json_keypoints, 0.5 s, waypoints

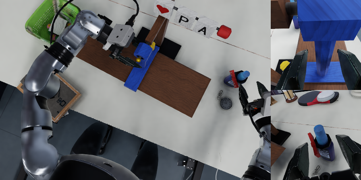R 388 -279 138, 82 46 -34, 50 -87 0, 45. L 340 27 172, -9 -92 -38, -99 10 -1, 41. Camera 133 -37 833, 18 7 -98, 37 -93 0
{"right": {"points": [289.7, -334.9, 179.0, 371.5, -250.9, 137.9, 403.7, -307.3, 137.9]}, "left": {"points": [351.3, 137.8, 217.3, 309.7, 30.4, 171.9, 370.6, 24.0, 172.3]}}

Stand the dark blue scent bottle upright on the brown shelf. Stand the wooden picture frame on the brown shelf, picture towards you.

{"right": {"points": [289.6, -334.8, 179.1, 371.3, -250.7, 137.9, 403.7, -307.4, 137.9]}, "left": {"points": [333.1, 174.5, 224.0, 299.3, 63.4, 176.2, 373.4, 62.2, 184.6]}}
